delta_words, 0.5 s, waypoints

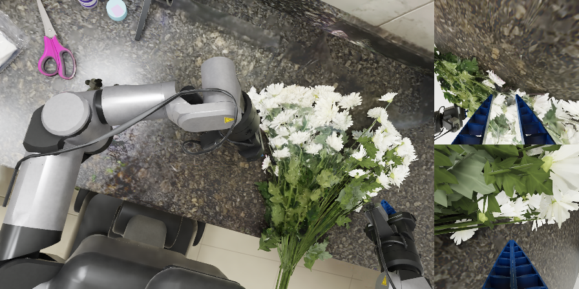R 642 806 -195, 37 77 52, 59 -63 50, 0. L 270 796 -31, 50 77 -39, -4 47 88, 34. Camera 856, 20 98 -3, 98 -20 0

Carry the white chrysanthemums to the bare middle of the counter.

R left 11 down 27 away 12 tipaway 0 L right 18 down 23 near 6 tipleft 1 open 1
